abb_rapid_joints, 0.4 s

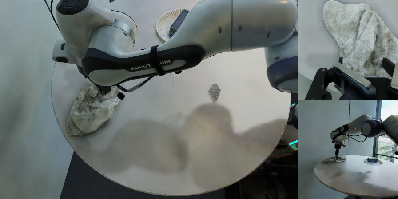R joints 6 43 -12 -65 8 113 -54, 775 -21 44, 8 0 -100, -75 66 -6, 88. Camera 557 347 697, 4 -45 -89, -100 -8 0
MoveAbsJ [6.3,43.1,-12.2,-65.0,8.1,112.8,-54.4], vmax, fine, tool0;
g_MoveTo 87.8;

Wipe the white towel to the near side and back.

MoveAbsJ [6.6,42.5,-12.0,-68.8,8.2,117.1,-54.9], vmax, fine, tool0;
